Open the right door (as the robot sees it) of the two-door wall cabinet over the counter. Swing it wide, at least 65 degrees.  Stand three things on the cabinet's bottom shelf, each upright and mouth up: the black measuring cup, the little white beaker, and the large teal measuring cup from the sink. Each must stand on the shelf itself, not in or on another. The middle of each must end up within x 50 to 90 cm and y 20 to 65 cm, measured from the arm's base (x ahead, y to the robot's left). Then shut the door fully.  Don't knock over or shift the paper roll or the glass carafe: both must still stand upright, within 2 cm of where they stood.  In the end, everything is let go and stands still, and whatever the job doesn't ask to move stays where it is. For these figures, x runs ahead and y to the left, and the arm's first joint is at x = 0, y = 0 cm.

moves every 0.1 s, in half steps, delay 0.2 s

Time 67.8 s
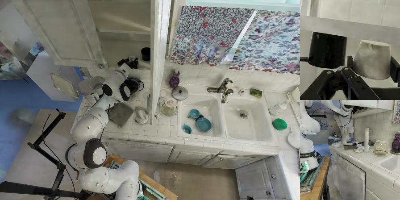C559 R473701455534521592406516531065e429689290

hold
hold
hold
hold
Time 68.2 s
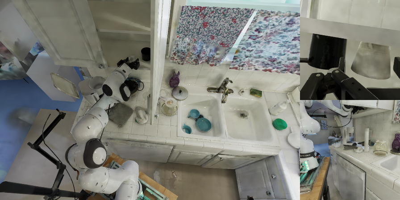C559 R473702455534521592406516531074e429689289

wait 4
R490486475
R481476448
R483478420496500502500
R491490401492502501500
R500506414490502501500
R516528415486504501500
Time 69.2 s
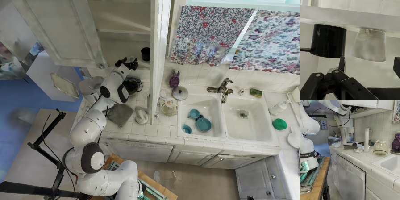C559 R470696447534520592406516531074e428688282

R528544414482506500500
R536552407478506500500
R538566409478506500500
R538578415476506498500
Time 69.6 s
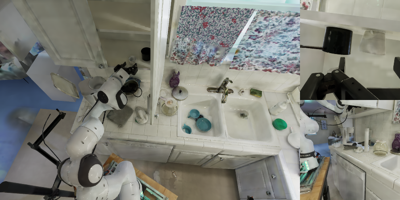C559 R472698436534526590406517531074e429685271

R539590421476506498500
R530574438480506498500
R529576444480504498500
R529584448480504496500
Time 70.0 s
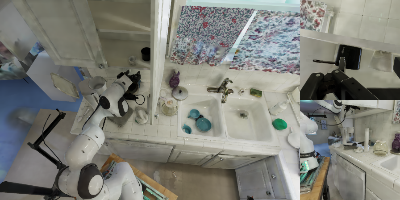C559 R477706426536533587407520531074e430684263

R533596447478504496500
R526580454482504496500
R526582456482504496500
R528586456482504496500
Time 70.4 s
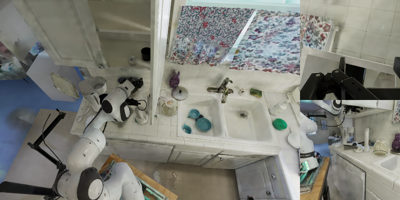C559 R481716420538539584408523531074e430684260

R530596455480504496500
R524582460482502496500
R524584462482502496500
R524588462482502498500
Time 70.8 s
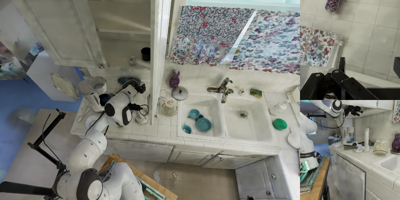C559 R486728415540545579409527531074e430685259

R528598460482500498500
R519582468484500499500
R519586470484498499500
R519590472484496499500
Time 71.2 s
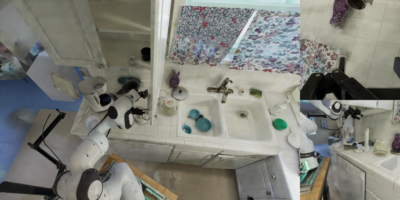C559 R490737411542550576410530531074e430685259

R523602470484496499500
R518586476488496501500
R524586476486496501500
R528590476486494501500
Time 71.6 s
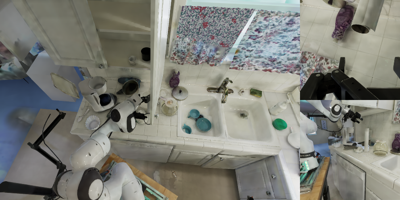C559 R494748406543555572410532529074e431684260

R533598473484494501500
R524584480486494501500
R524586478486494501500
R526588478486492501500
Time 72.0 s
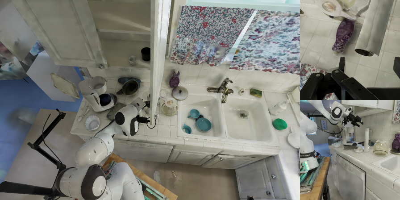C559 R499758402542559568410533527074e434682263

R533596473484492503500
R524582478486492503500
R526584478486490505500
R528586478486488505500
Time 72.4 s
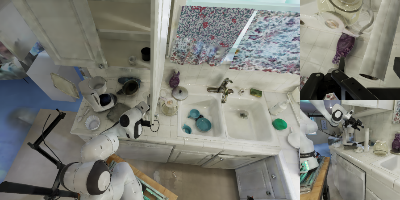C559 R504768398542564565409534525074e438680268

R532594475484488505500
R524580480486490505500
R526580480485488507482
R530580479485488509482
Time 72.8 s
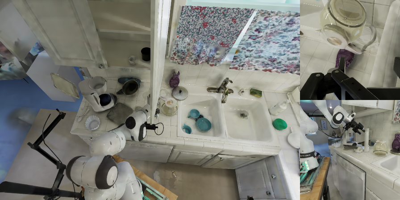C559 R511778394540569561408534521074e445678273

R538588475483486509484
R528574480487488509495
R532574481487486511500
R534572483487486511500
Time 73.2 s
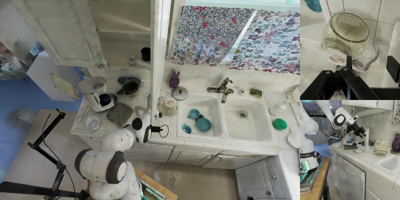C559 R518787390537574556407534516056e454676278

R544574482487484513500
R535558491491486511500
R539556495489484513500
R545556496489484513500
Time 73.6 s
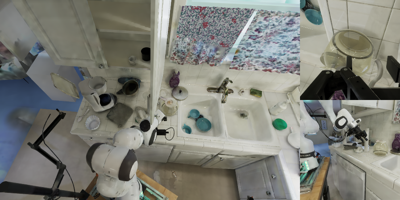C559 R527796386532579552406531510056e468675282

R557562491485482515500
R543556494487486513500
R549554496485486515500
R553552497483484515500
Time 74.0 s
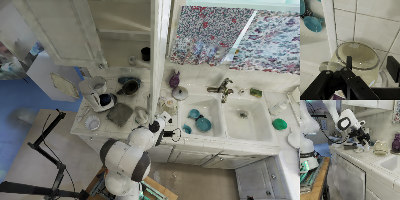C559 R537802383527583549404528505056e481676282

R563552496480482516500
R546542502487484515500
R550542506487484515500
R551544509485484515500
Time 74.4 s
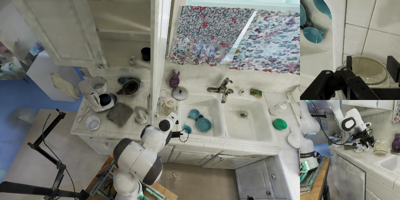C559 R548807381521588543403523499056e493678281

R564546506481482514500
R550540506483486513500
R553542511481486512500
R557548513479484514500e592552504
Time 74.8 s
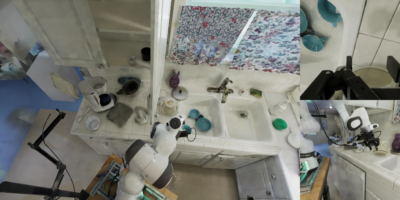C559 R557810380515592537402519493056e503682280

R567550516475484514500e597560511
R553544515481486512500
R557550519477488512500
R560558519473488512500
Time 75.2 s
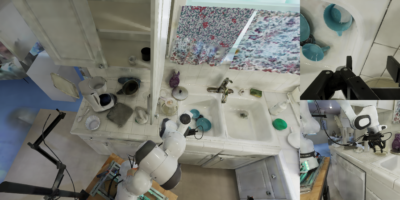C559 R568813380509595529402513488056e513687280

R570562522469488511500
R554554523475490508500
R558560523473490508500
R564568522469490509500
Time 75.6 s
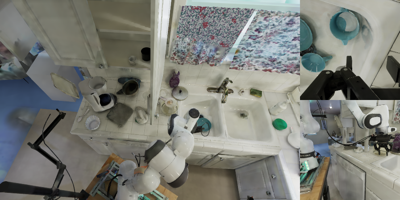C559 R577817382503598518402506483056e522694284

R568570522467490509500
R572578527465490507500
R568584526465490507500
R556578523469492505500
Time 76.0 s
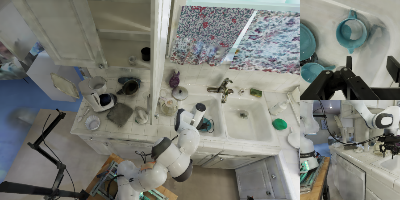C559 R586822385498600505402499480056e529704291

R548576520474492504500
R543570516476492502500
R537564509478494500500
R532556507480494498500
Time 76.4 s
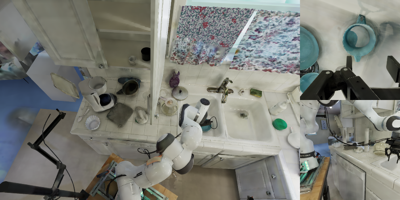C559 R593830388494600493403493477056e534718301

R526550502482494498500
R522546500482494498500
R520544498482496498500
R518544498482496496500
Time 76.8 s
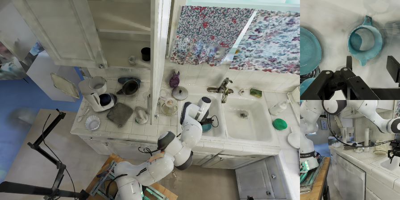C559 R596834390493599489403490477056e535725305

R516544495484496497500
R516546495484494497500
R513540493486496497500
R511534491486496495500
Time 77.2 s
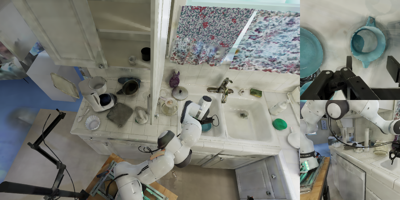C559 R597836391492599486403489476056e535730308

R507530489488496495500
R505526486488496495500
R503524486488496495500
R503526486488496495500
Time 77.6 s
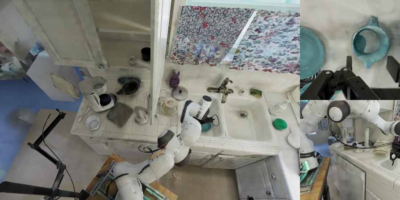C559 R598837391492599485403489476056e535733310

R501524490490496497500
R501518494494498497500
R502508498
hold
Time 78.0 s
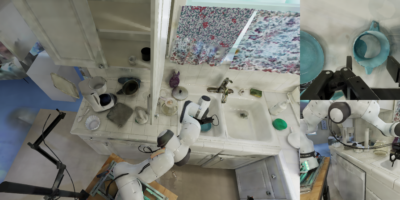C559 R598840390494598481404489475056e535734311

R502496498
R500494498
hold
hold
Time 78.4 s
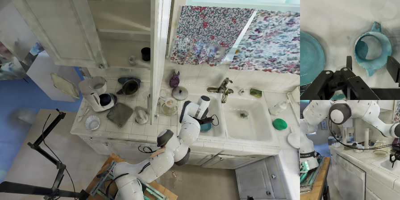C559 R599841390495598481404490475056e535736312

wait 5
R500528502
R506558505
R507576509
R515596515
R520606524
R524596528
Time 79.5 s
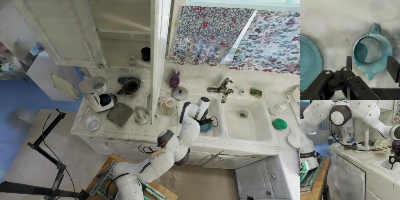C559 R598847388493597479404488476056e535740313

R524590526504498496500
R524580524504498496500
R522562522506496497500
R518554518504496496500
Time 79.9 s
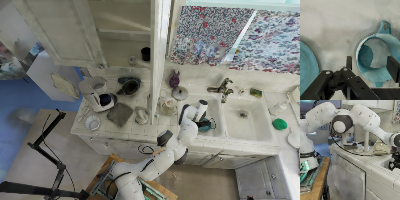C559 R598860389492597478403487477056e535750316

R515548513504496496500
R515542511504496496500
R513536511504494496500
R513534511504494496500
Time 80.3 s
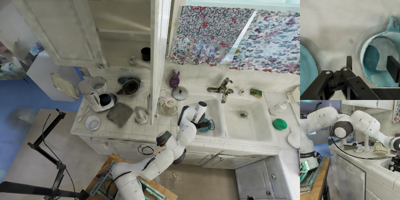C559 R598866390492597478403487478056e534756317

R513532511507494495500
R511532511507496495500
R509534509504496496500
R506532505504496496500
